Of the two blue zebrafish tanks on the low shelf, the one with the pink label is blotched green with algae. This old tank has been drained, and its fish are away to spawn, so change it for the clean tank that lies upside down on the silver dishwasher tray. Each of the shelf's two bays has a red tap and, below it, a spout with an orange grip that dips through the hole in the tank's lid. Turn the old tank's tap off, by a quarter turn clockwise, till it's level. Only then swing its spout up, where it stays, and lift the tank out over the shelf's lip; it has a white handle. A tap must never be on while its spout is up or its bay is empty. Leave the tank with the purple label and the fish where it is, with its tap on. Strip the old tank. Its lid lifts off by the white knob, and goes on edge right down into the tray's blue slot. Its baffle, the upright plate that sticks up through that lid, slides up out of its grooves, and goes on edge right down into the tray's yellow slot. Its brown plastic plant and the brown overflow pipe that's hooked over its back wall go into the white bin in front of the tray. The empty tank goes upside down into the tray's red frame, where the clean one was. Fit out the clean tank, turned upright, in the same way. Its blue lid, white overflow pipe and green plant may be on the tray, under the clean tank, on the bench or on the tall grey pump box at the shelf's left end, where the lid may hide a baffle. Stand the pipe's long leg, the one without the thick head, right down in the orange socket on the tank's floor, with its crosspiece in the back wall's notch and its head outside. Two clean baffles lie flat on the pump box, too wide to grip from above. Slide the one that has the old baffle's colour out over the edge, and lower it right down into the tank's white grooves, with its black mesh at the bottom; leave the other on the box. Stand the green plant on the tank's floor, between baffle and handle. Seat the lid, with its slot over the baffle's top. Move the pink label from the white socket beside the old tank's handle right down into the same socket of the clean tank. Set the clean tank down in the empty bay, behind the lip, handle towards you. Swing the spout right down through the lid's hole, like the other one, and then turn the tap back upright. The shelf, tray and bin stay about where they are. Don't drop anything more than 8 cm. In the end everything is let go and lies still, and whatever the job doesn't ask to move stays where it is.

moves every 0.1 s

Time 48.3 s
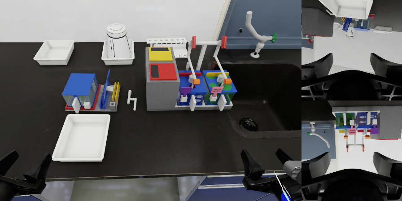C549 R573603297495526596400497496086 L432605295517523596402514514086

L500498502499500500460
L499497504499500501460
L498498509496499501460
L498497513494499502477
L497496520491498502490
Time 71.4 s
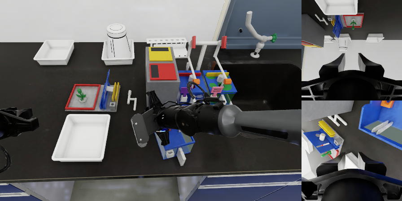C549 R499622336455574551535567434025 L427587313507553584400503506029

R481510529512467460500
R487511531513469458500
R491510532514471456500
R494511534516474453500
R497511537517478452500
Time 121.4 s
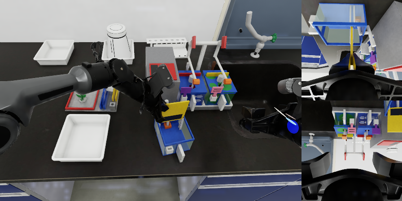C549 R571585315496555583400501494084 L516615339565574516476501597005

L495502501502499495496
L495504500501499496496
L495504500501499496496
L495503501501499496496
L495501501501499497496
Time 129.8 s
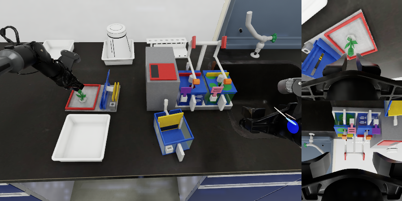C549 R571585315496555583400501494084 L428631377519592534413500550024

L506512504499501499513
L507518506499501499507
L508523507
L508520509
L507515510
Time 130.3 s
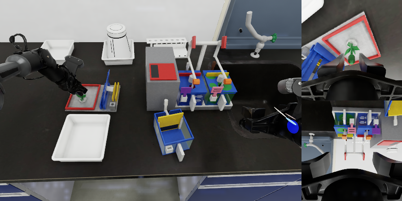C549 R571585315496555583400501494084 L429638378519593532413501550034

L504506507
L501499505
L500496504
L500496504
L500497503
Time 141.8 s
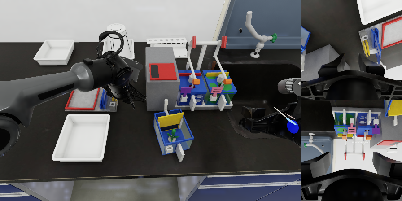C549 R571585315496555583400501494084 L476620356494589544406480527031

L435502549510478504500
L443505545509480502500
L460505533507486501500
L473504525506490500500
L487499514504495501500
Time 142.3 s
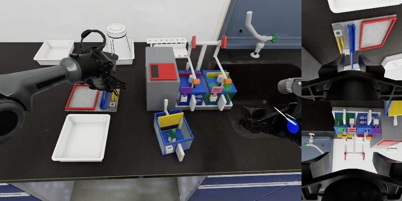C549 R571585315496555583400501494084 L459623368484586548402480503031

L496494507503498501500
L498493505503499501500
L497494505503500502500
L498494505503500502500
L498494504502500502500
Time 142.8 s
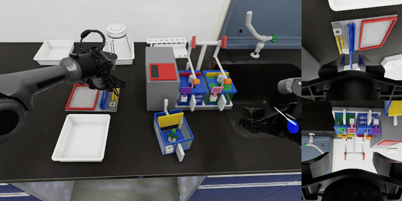C549 R571585315496555583400501494084 L459623369484586548402480502031

L497494504502500502500
L497494504502500502500
L497494504502500502500
L498495503
L499497501
hold
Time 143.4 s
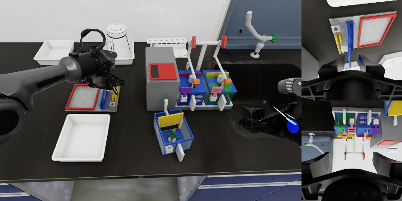C549 R571585315496555583400501494084 L458621370483585550402479502031

hold
hold
hold
hold
L499503507502500500500
L499507514
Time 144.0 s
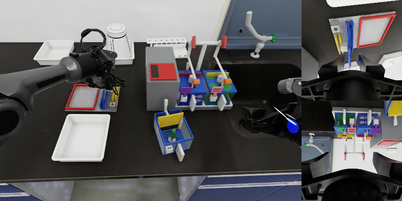C549 R571585315496555583400501494084 L458621371482585550402479501031

L497514518503500500500
L495522519
L494524516
L494522514
L496516507499500500500
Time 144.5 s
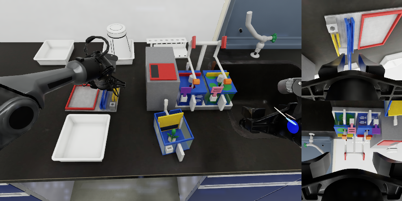C549 R571585315496555583400501494084 L457629376481584551402478501031

L497512501498500501500
L498507500
L498505500
L498504500
L498503500
L498503500
L498503500
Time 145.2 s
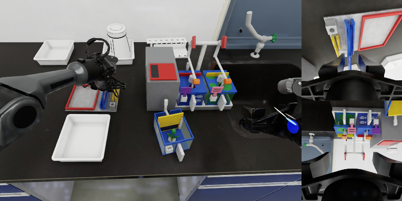C549 R571585315496555583400501494084 L457630376481584551403478501031

L498503500
L498502500
hold
hold
hold
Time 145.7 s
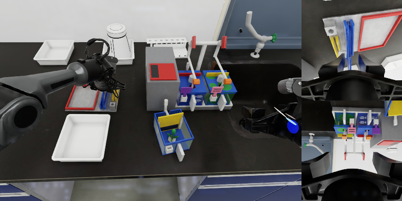C549 R571585315496555583400501494084 L456631376481584550403477501031

L500500500500500500469
L500500500500500500469
L500500500500500500484
L498500499
L498500500
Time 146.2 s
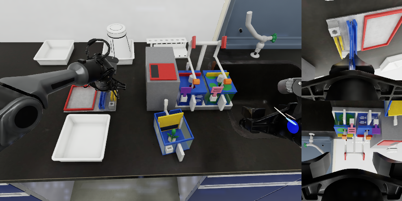C549 R571585315496555583400501494084 L457631376481584550403477502004

L498500500
L498500500
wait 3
R495502501501496497460 L503491500501500500497
R490503502502492494460 L506482501501501500497
R476502504506482486469 L508471501
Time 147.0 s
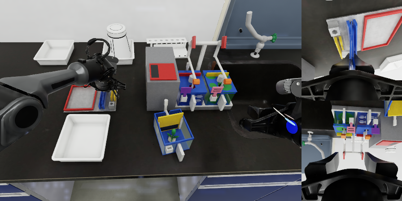C549 R570584315494554584401504490047 L457630376481585550403477501004

R464503505509475480488 L511461501502502499497
R453503506514468475500 L516458490502507494497
R447503507517464471500 L519462479500512489497
R443503507520463470500 L526463460499519483497
R441502506521462469500 L531464447499525479497
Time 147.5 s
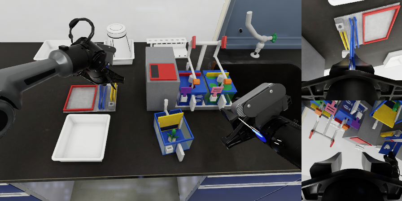C549 R551585319472543586422542453039 L460615367494587549402486514004

R440501505523463470500 L534462439503527475497
R440499504525464470500 L537460437506526473497
R439497503527464472500 L537460437509524473497
R439496502529464473500 L535461437511522473497
R439493502531464475500 L531464444512519475497
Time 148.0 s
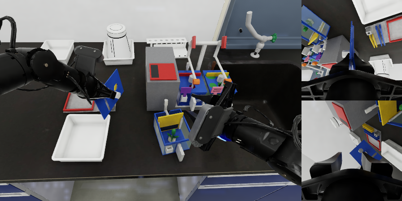C549 R527587322446534577477582447039 L468599337537580546413513548004

R439491501532464476500 L527467451512516478497
R439492499533465478500 L521474467510510483497
R440492498534465480500 L516481479508506487497
R444493498533467483500 L511488490505502491497
R449493498531469486500 L509492496502501494497
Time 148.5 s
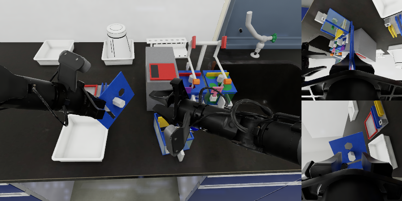C549 R503588325421527555525596487039 L472589322556569547425516564004

R462495497524476490500 L508496502500499495497
R473495496517483494500 L509500504499498495497
R486498497509491497500 L510501506499498494497
R494500498503497500500 L510501507498498494497
R499497499 L510502507498497494497
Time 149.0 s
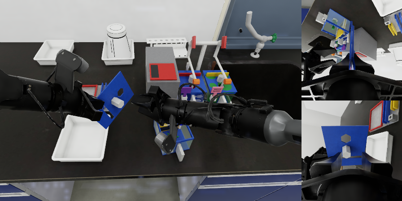C549 R494591324413528541535593510039 L472588321556568547426515566004

R500493499 L511502507498497494497
R501490499 L510502507498497494497
R501489498 L508501505498498495497
R501489499500502503500 L505501503499499497497
R501489498 L502500501
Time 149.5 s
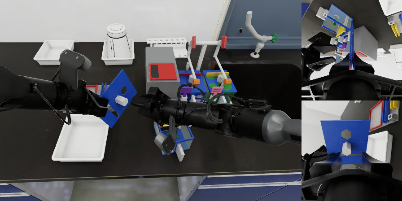C549 R494592324413528541535593510039 L474589323558566547425520563004

R501490499
R501492499
R502495500
R502498500
hold
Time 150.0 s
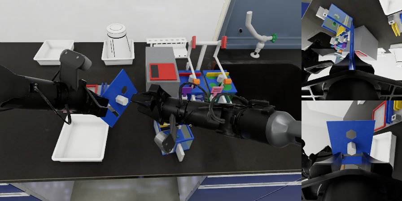C549 R494589324413526542532594510039 L474589323558566548425520564004

hold
R501502501
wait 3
R494503501500498500500
R488505501500497500500
R481504505501496500500
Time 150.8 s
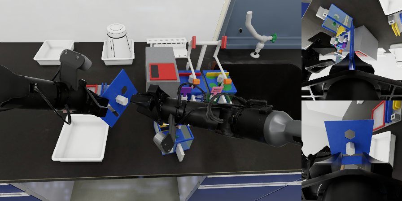C549 R493590324413527541533594509039 L474589323558566548426520564004

R476502508502496501500
R476502511502497501500
R478504511502499500500
R481504509
R484503508
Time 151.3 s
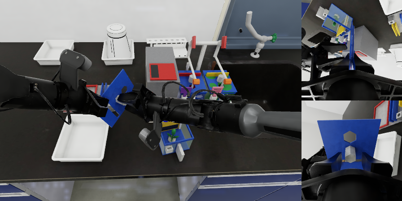C549 R484593327412527539533594510039 L474589323558566547426520564004

R491499507
R496495506502500501500
R499495504
R499496502
R498496502
R498496502
R498496502
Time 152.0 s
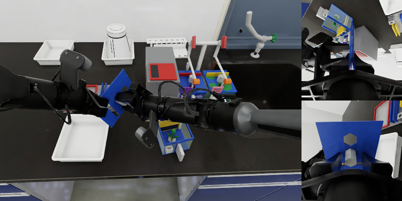C549 R483593329412526540533594510039 L474589323558566547426520564004

R499496501
R499497501
R500498500
hold
R500499500501500500461
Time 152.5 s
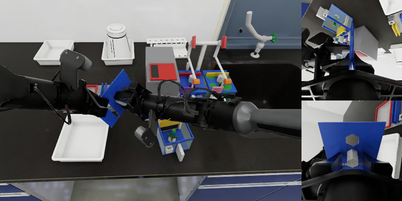C549 R482592329412526539532594512032 L474589323558566547426520564004

R500500501500500500461
R501500501500501500477
R500499500500500500481
R500499500500500500482
R500499500500500500482
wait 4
L500501500499500500527
R500498500 L500501499499500500527
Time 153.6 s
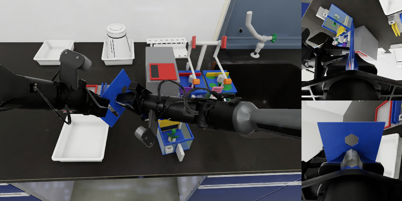C549 R482592329412526539532594512020 L474589323558566547426520564020

L500502499499500500519
L500502499
L495494495
R500498500501500501490 L489485490
L482477484
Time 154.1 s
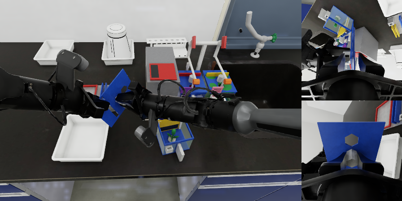C549 R482592329412526539532594511020 L472587321558567546426521564030

R500498500 L478471481
R503500499497503501490 L465479485503490501500
R506503499492506500490 L453489489505481503500
R512506500483513501490 L432503493509469506500
R515509501476519502490 L417514496511461508500
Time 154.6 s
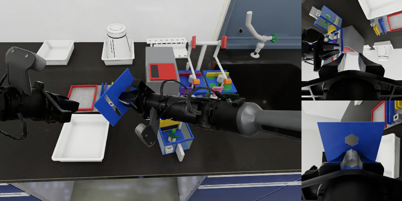C549 R485593330416529545532595500020 L454582314544565562413514548030

R520511502469525505490 L415517499514459508500
R523513503465529506490 L419515501516462507500
R525512504464531508490 L439508502514472505500
R524510505464532509490 L457502503511480504500
R525510504465532509490 L478498504507490503500
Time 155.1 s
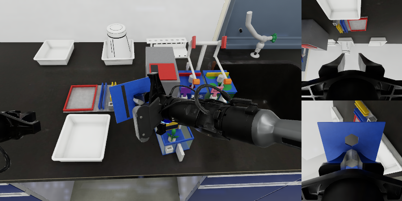C549 R494596332433544560515587452020 L429588312510558581401505509030

R526510503466532509490 L491497505505496501500
R529510504467534509490 L496497506503499502500
R531511505467535509490 L498496507503500502500
R531514505468535508490 L497496507503500502500
R530518503468535507490 L497496507503500503500
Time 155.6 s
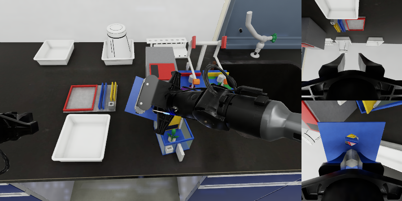C549 R507599334459567561466551421020 L427588311508557582400505506030

R532519503468536507490 L497496507503500503500
R534520503468537506490 L497496507503500503500
R535523501468537505490 L498497506503500502500
R535524499468537504490 L499498505
R535528497468538504490 L499499503
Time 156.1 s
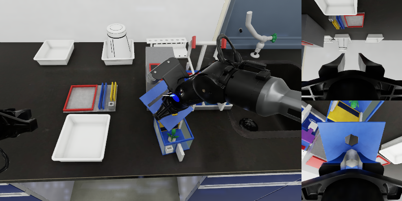C549 R518604335476586545422511439020 L427586313507553584400504506030

R534531496467538503490
R531540493470534501490 L500502501
R528548490473529500490
R519544492483517498490
R511538494491507497490
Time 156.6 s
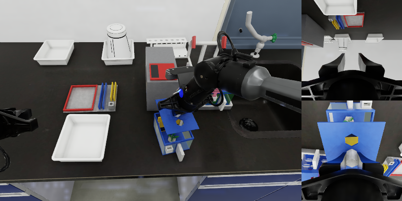C549 R526616335484595525403490477020 L427587313507554584400503506030

R506524496496500496490
R504513498498498496490
R505509496498498496490
R506508495497498495490
R506508495497498495490
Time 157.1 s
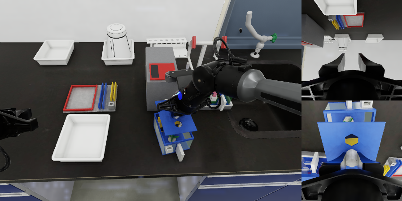C549 R525618336483595526403489478020 L427587313507554584400503506030

R507509494497498495490
R507509494497498495490
R507509493497497495490
R506508493497498496490
R506507494497498496490
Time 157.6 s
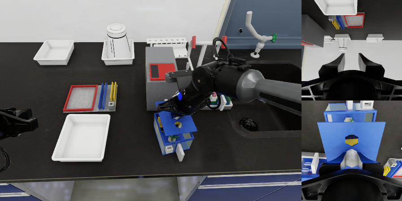C549 R526619335484595525403489477020 L427587313507554584400503506030

R505506495498498497490
R503504497499498498490
R501502498
R500500499
hold
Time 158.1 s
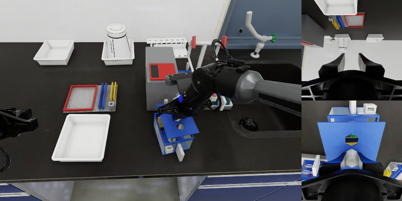C549 R527620334486596523403491476020 L427587313507554584400503506030

hold
R499502500498501501490
R498504500496502501490
R496507501496503502490
R496507502498503503490
R496508502499503503490
R497509503500502503490
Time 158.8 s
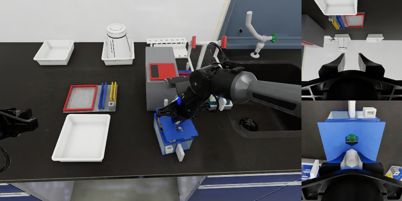C549 R526623333486597520403491477020 L427587313507554584400503506030

R498509502500502502490
R498508501
R497502499501501503490
R496498497502501503490
R496499497501501501490
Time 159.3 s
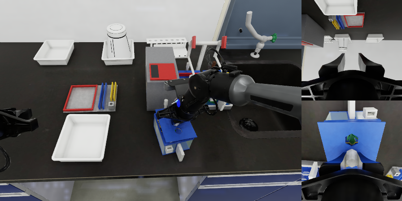C549 R526626333485597521403490477020 L427587313507554584400503506030

R496501499
R496501500500501498490
R497502500500501497490
R497503500500501496490
R497504500500501496490
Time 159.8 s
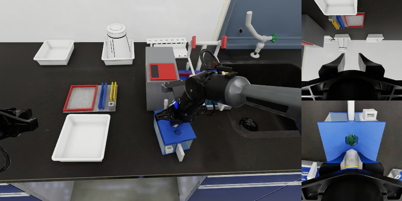C549 R525626333488597521403493476020 L427587313507554584400503506030

R497501502501501496490
R497500501501501496490
R498500501501502496490
R498500501502502496490
R502503503502502497490
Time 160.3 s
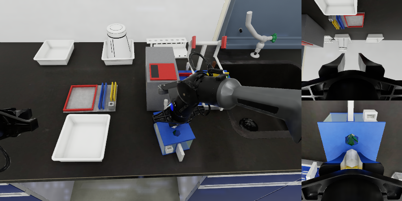C549 R525628333494597522403500476020 L427587313507554584400503506030

R506505505
R505507504
R504509504
R504509504
R504510504
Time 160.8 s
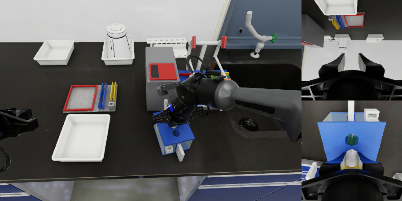C549 R525629333495597523403500476020 L427587313507554584400503506030

R502504502
R501500501500501500490
hold
R501501501
R501501501
R501501501
R501501501
R502501501
R501501501
R501501501
R501501501
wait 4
R501501501500500500517
R501501500500500500517
R501501500500500500513
hold
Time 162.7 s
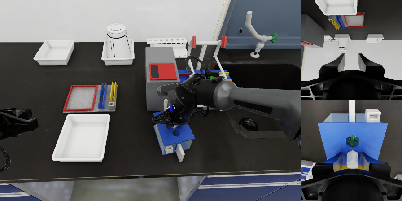C549 R525630333495597522403501477035 L427587313507554584400503506030

R500490497
R500482494
R504471495
R508462495501501501500
R517455514506502503500
R526452532512502505500
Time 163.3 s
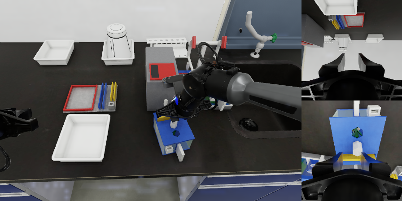C549 R529619335495596526402501479035 L427587313507554584400503506030

R537453551517503506500
R543454562520503506500
R546456570522504506500
R546457573524504505500
R546456574525505505500
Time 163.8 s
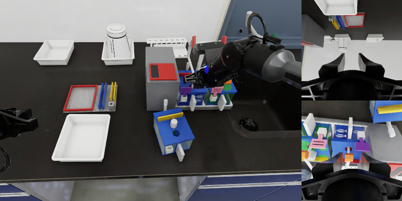C549 R550605360493587549401500487035 L427587313507554584400503506030

R546456575526505505500
R546453575528505504500
R547450576530506504500
R543451571529506503500
R540452566528506503500
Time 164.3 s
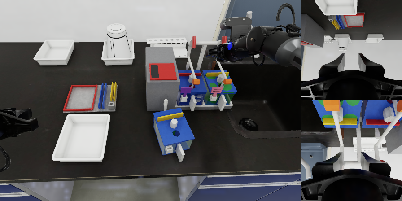C549 R569596386496571570400500495035 L427587313507554584400503506030

R528460550522504502500
R518466536518502502500
R505473519512500501500
R497476508508499501500
R495473505508499501500
